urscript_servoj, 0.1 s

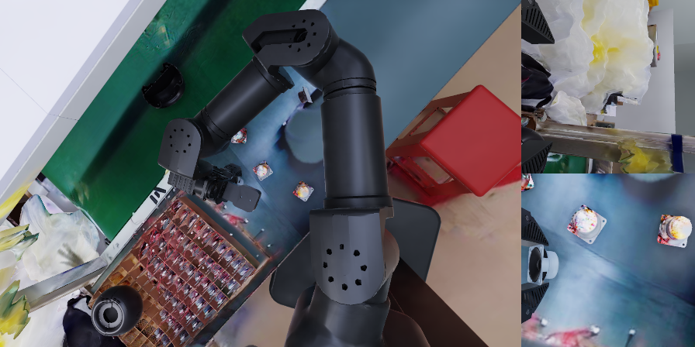R joints -70 -74 87 -121 17 -31 80, 296 -240 35, -6 1 -100, 14 99 0, 44. L joints 3 13 35 -144 8 63 -43, 481 349 240, 94 -23 -25, -24 -97 -2, 108. Camera 94 -336 853, 16 6 -99, -96 -24 -17
servoj([-1.2236, -1.2854, 1.5259, -2.1034, 0.2974, -0.5491, 1.4004]) # right
rq_move(150) # right
servoj([0.0525, 0.2223, 0.6149, -2.5207, 0.1338, 1.0978, -0.7483]) # left
rq_move(0) # left

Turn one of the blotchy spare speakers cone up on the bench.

servoj([-1.1826, -1.3835, 1.5338, -2.3519, 0.5070, -0.4194, 1.3423]) # right
rq_move(255) # right
